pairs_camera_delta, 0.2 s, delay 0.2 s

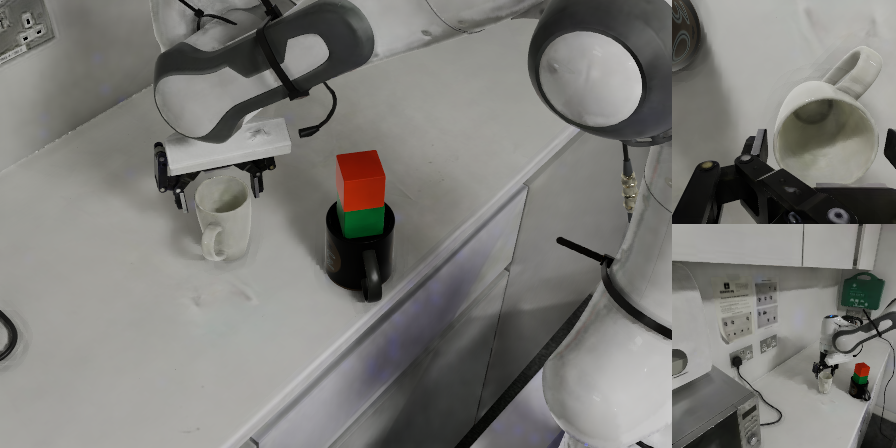R -148 -28 1073, 0 70 71, -96 21 -21, 88. Camera 839, 0 -70 -72

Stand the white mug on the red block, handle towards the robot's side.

position x=+4 y=+8 z=+6 rotation rx=+0.4 ry=+0.0 rz=+0.0 grip=-44
